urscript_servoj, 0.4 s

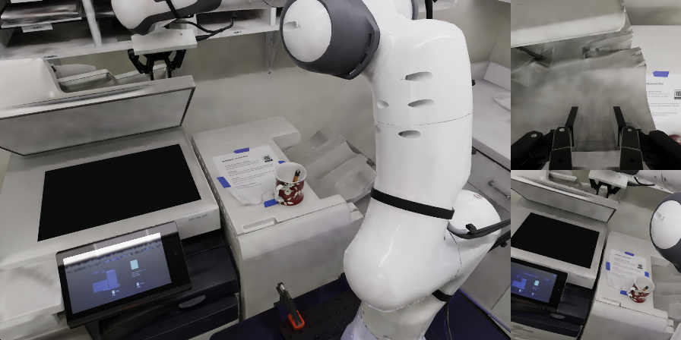R joints 5 21 16 -84 -14 119 27, 706 200 323, 27 -2 -96, -8 -100 0, 41. Camera -184 358 710, 70 -34 -63, -44 -90 0
servoj([0.0810, 0.3579, 0.2743, -1.4700, -0.2378, 2.0835, 0.4765])
rq_move(137)

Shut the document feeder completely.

servoj([0.0781, 0.3664, 0.2779, -1.4631, -0.2381, 2.0721, 0.4771])
rq_move(139)
